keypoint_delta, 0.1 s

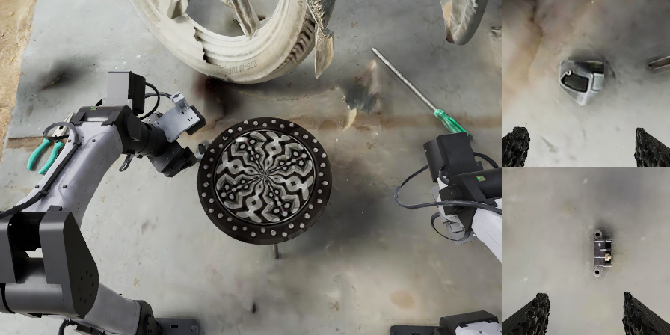R 324 763 215, 40 90 16, 26 6 -96, 50. L -205 767 368, 35 91 25, 60 -1 -80, 70. Camera 854, -8 92 39, 100 8 0

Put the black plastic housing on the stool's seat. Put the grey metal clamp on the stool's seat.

R502502494505503492506495482 L500500500503500496497500504
